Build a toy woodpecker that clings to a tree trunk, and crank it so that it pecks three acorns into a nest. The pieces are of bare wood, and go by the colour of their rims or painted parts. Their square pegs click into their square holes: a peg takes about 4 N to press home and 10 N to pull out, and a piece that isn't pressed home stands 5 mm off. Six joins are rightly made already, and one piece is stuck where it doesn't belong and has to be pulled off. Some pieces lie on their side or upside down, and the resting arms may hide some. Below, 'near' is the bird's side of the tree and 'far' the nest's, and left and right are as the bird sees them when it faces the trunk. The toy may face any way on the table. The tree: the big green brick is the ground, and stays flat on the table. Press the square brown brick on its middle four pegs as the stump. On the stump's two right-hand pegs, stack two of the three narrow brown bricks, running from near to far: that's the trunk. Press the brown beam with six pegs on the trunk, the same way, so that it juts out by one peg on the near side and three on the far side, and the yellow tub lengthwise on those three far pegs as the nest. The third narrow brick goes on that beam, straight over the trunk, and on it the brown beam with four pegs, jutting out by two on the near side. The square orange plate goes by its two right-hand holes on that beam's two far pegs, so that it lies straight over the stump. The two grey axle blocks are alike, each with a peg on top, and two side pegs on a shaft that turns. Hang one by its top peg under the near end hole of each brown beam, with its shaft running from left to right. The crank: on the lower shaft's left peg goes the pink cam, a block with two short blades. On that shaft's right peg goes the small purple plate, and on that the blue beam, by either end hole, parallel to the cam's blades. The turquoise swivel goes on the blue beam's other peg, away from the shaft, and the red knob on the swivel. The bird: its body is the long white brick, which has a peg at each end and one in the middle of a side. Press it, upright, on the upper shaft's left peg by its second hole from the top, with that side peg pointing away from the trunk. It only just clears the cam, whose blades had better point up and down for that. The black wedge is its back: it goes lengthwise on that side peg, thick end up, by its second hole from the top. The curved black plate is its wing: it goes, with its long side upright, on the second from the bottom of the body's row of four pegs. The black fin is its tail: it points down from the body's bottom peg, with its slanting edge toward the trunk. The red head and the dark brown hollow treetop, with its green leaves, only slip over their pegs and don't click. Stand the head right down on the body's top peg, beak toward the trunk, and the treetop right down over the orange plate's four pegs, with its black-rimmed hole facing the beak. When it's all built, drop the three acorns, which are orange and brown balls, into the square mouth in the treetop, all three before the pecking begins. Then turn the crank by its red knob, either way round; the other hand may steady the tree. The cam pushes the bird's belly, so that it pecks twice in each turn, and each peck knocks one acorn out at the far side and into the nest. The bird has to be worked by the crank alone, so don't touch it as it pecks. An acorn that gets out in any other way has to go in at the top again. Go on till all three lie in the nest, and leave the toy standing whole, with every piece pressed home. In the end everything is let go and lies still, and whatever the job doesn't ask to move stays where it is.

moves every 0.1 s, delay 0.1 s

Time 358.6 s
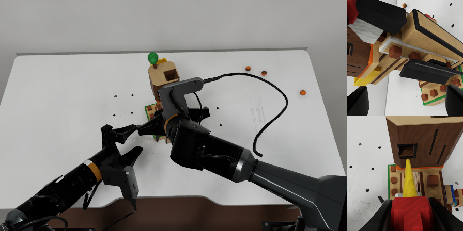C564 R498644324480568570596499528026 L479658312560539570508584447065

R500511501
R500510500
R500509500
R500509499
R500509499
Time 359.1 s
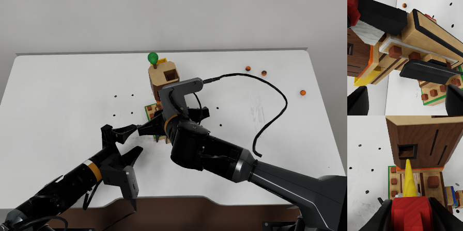C564 R498644324479568571596499528026 L479658312560539570508584447065

R500509499
R500508499
R501507499
R500504499
hold
hold
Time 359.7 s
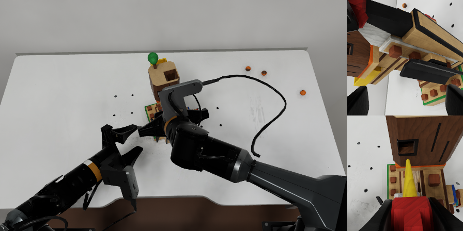C564 R498646324480568570596499529026 L479658312560539570508584447065

hold
R501500500500501500515
R501500500500501500515
R501500500500500500513
hold
hold
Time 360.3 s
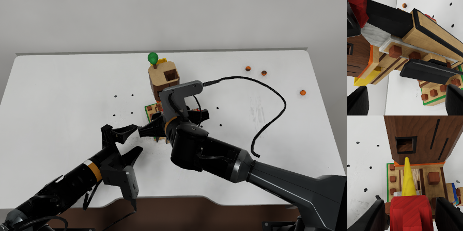C564 R498647324480568570596499528039 L479658312560539570508584447065

R500498500
R500498500
R502489492
R505480483
R508471477500499502500
R510465474501498504500
R518459481502497507500
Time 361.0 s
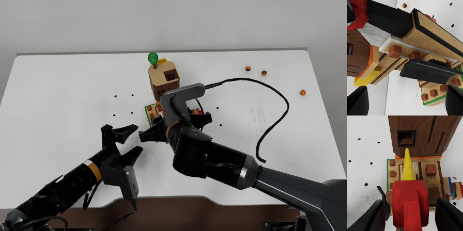C564 R500643319480569570596498529039 L479658312560539570508584447065

R525455488503497509500
R533464502502500508500
R538476513502504505500
R539484520501506503500
R525490514501504502500
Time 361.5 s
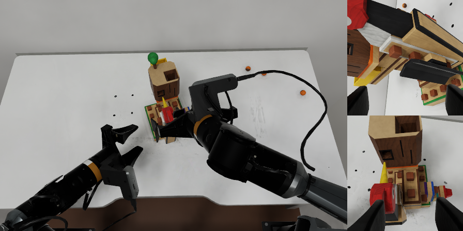C564 R511629318475565572596506528039 L479658312560539570508584447065

R523494516500504502500
R525498521500505501500
R531499527500506501500
R522498519500504501500
R521500519500504501505
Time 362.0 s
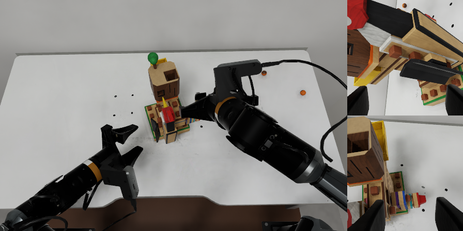C564 R523629327482566573598505519039 L479658312560539570508584447065

R522503523499505500505
R527506529499506499500
R518505522499504499500
R516508523499503499500
R518509526498503499500
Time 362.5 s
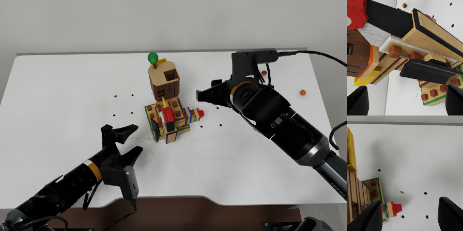C564 R533632335490569572599503511044 L479658312560539570508584447065

R523512531498504499500
R515507524499503500500
R514507524499502500500
R516509527498502500500
R521513533498503500500
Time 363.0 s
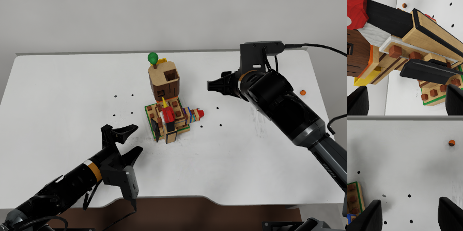C564 R542638344496573568600499506044 L479658312560539570508584447065

R514509525
R513510525499501501500
R515511527499501501500
R519515532498502500500
R513511525
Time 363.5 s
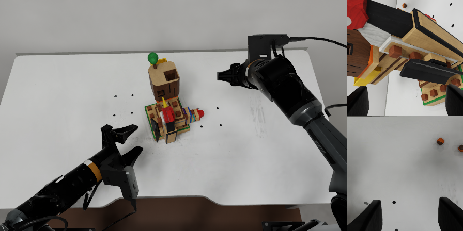C564 R550646354501577564600497502044 L479658312560539570508584447065

R512512525499501501500
R514513528499500501500
R518517533499501501500
R513512525
R512513525500500501500
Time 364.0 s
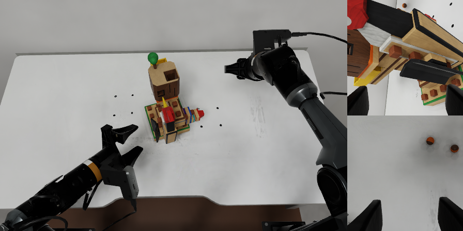C564 R557654363503581559600496500044 L479658312560539570508584447065

R513515527500500502500
R516520532500500502500
R512514525
R512515525501499501500
R512516528501499501500
